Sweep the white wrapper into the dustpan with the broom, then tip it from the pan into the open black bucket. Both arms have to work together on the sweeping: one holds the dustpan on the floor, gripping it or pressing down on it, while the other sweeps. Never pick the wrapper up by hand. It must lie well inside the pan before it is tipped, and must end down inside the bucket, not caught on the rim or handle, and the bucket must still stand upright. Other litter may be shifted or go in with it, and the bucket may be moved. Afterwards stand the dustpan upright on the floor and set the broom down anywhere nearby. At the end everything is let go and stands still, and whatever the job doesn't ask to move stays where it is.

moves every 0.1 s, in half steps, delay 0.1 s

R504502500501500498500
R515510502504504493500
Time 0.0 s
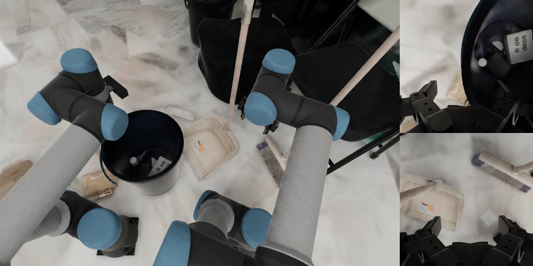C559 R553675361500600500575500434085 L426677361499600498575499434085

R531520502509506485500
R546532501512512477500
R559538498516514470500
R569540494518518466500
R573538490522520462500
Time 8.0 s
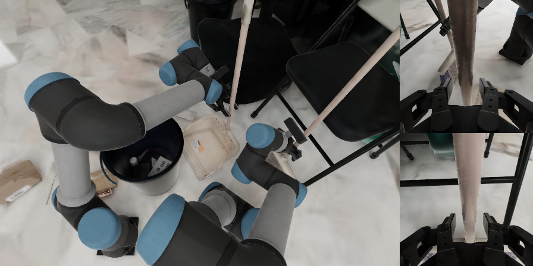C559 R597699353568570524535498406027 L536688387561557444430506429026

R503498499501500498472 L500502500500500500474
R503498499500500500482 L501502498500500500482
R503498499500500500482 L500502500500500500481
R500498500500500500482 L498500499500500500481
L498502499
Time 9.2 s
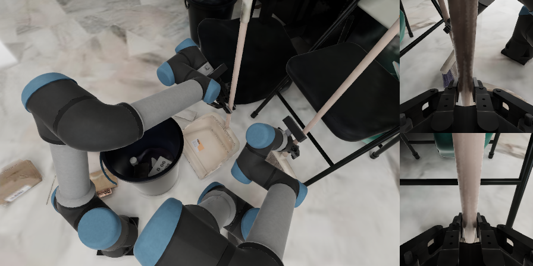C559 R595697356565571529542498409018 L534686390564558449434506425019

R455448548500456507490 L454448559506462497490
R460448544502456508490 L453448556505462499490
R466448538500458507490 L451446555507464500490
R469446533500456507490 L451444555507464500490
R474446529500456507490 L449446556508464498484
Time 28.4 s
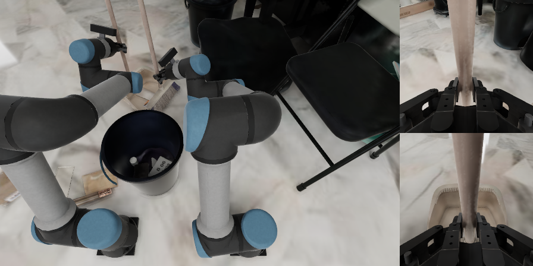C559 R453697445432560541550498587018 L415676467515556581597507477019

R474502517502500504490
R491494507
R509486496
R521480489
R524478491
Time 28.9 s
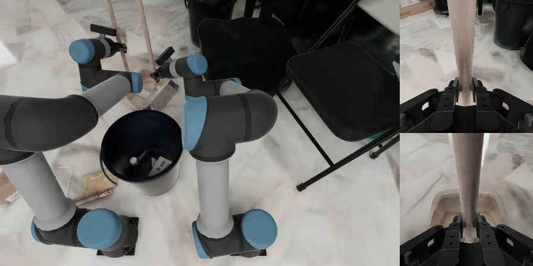C559 R451695445430559541550498587018 L415676467515556581597507477019

R517484494
R539468481 L500478500
R561450468 L500456500
R585428455 L500434500
R588424454 L502424501
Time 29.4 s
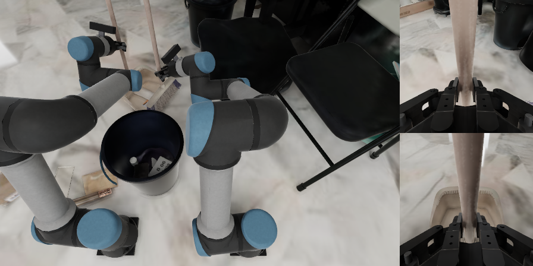C559 R461687440430559541550498587018 L415672467515557581597507477019

R591424452 L502418501
R591424452 L502414501
R590426451506510506490 L500408493501506498490
R588428450510520511490 L499402486500512496490
R587430451511528516490 L498398480499516495490
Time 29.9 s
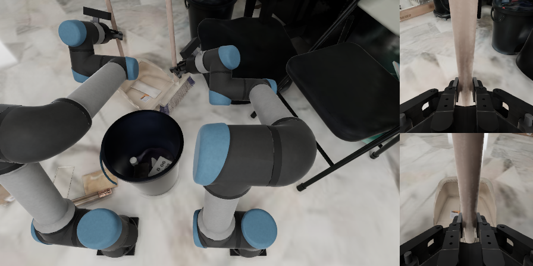C559 R478672430431557544552497585018 L415659467517558580597507475019

R587430451511528516490 L499400478500514496490
R587430451511528516490 L497400477500514496490
R585430450512528514490 L497400477500514493490
R585430450512528514490 L497398477500516493490
R585432450512528514490 L497398477499516495490
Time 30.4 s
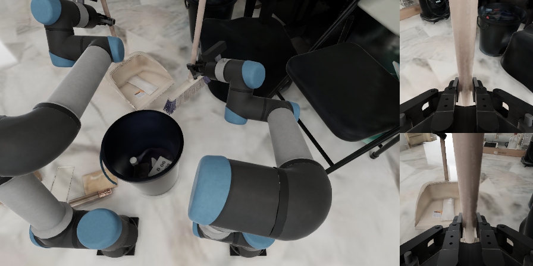C559 R499654418437542565571497570018 L414639462530560574593501463019

R587432451511528516490 L498400476500516496490
R587432451511528516490 L498400476499514495490
R587432451511528516490 L498400476500514493490
R586432449512528514490 L496400475499516495490
R586432449512528514490 L496400475500516496490
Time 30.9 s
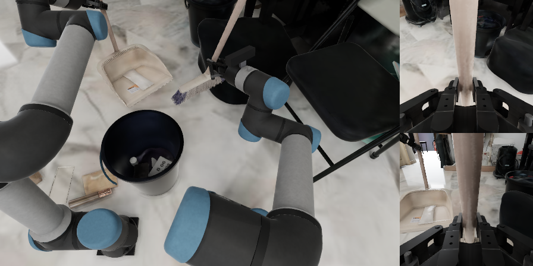C559 R518639406448528581584501554018 L413621457541562568587495452019

R586432449511528516490 L498404476499516495490
R587434451511528516490 L497404477499514495490
R587434451511528516490 L497406477499516495490
R556458468508518510490 L497436485500510496490
R525482485504508505490 L500466493
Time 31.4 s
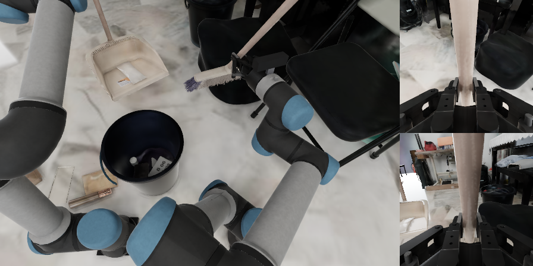C559 R536624395463515592593507536018 L413603452551562560581491442019

L501488498
L501488498
R503502502 L501488498
R503502502 L501490498
L501490498
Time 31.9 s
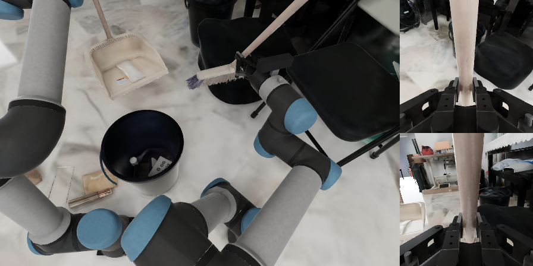C559 R536624395463515592593507536018 L413603452551561560581490442019

L501492498
L501494498
hold
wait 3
R504504500497502501490
R511514504495506501490
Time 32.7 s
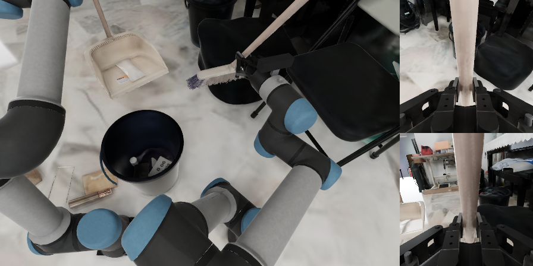C559 R536625396464515592593508536018 L413602452551561561581491442019

R524526507490514506490
R533542510485520510490
R545558510480528514490
R553572508476534514490
R562584504472540516490
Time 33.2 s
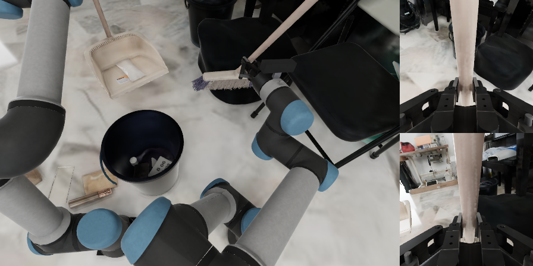C559 R545635398479525595597518517018 L413602452551561561581491442019

R569594497469544517490
R574604485469548517490
R576612473468550516490
R577614460467554513490
R578614446466556510490
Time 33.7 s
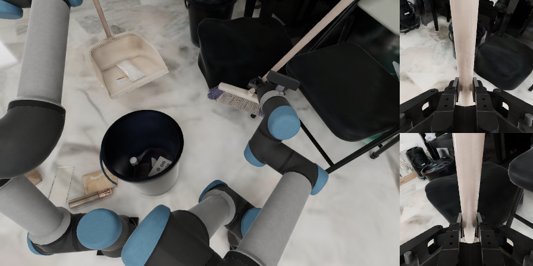C559 R563658394510547588592529474018 L413602452551561561581491442019

R576610434467558508490
R572604422469556505490
R567594414471556502490
R561584408472554497490
R556572405473552495490
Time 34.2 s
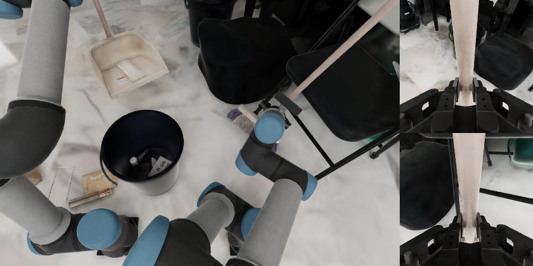C559 R578679378540565565572521434018 L413602452551561561581491442019

R549560406476546493490
R541548411480542491490
R533538417483538490490
R527526427485532491490
R520518440487524490490
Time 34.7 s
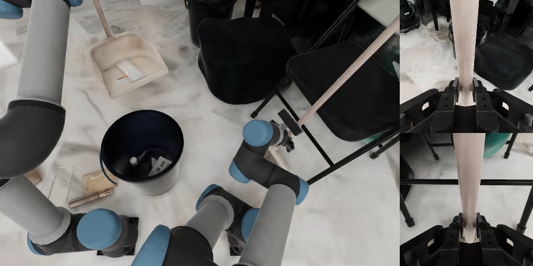C559 R589692356563570532542503409018 L413602452551561561581491442019

R514512457491516492490
R506508474494510494490
R502502489
hold
hold
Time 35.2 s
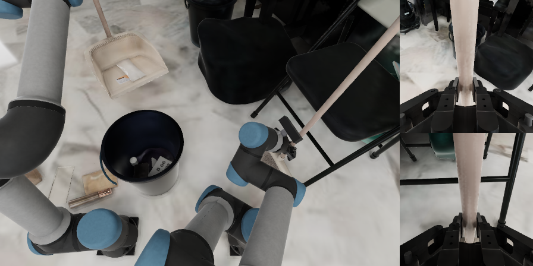C559 R591694350568569523535497406018 L413602452551561561581491442019

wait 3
L526492476501508503490
L589470413504530505490
L662448324509558508490
L700442251517578507490
L634464321511554504490
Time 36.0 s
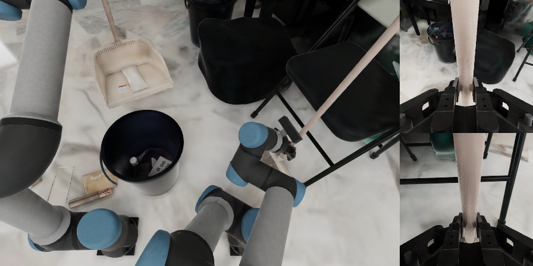C559 R591694351568569524535497406018 L431595432562560550566496425018

L612476318513554501490
L592484324512550500490
L592486317512552500490
L540496412504524500490
L509504480
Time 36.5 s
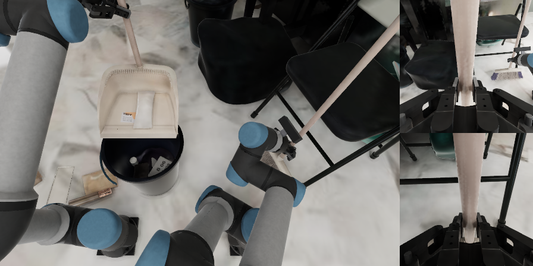C559 R591693351568569524535497406018 L456588390578557527529506404018

L499508502
L499508502
L499508502
L499508502
L499506502
L499504502
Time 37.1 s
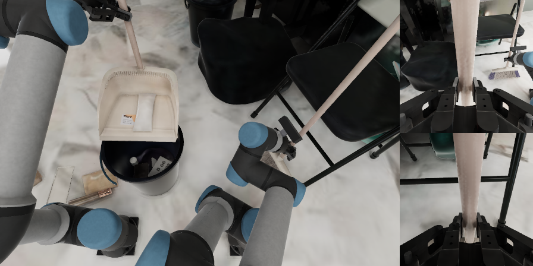C559 R591693351568569524535497406018 L456589390578557526529506404019

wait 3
L500496496505500499490
L501492487512500500490
L500482472522500499490
L501474463528500500490
L499470458531500499490
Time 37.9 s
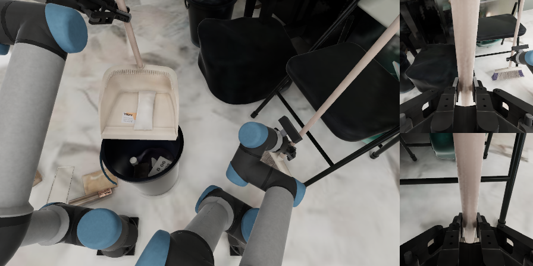C559 R591693351568569524535497406018 L456587386578554532529516405019

L501468459531500499490
L502470457531500499490
L502468457532500500490
L502470457532500500490
L500468456532500500490
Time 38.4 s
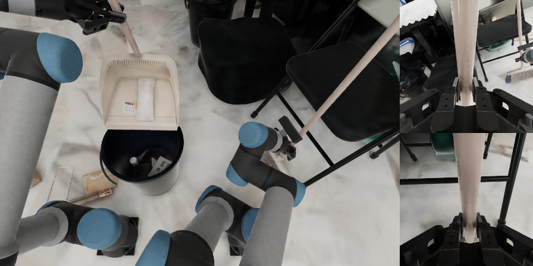C559 R591693351568569524535497406018 L456581377578545545529538412019

L502470457531500499490
L500468456531500499490
L502470457531500499490
L500468456532502500490
L501480470522502499490
